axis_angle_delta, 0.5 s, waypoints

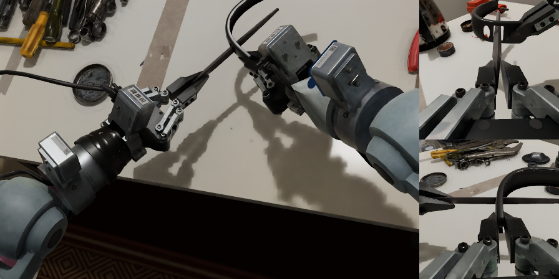R 531 -33 88, 58 71 -40, 78 -63 1, 8. L 502 27 88, 77 -58 -27, -63 -75 -18, 8. Camera 149 -202 713, 37 29 -88, 11 -96 -27

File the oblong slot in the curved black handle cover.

right position: -0.1 0.2 0.0; rotation: 0.42 0.60 -0.68 0.3; gripper: 0.0
left position: 1.0 -1.3 0.1; rotation: -0.55 -0.80 0.23 0.2; gripper: 0.0
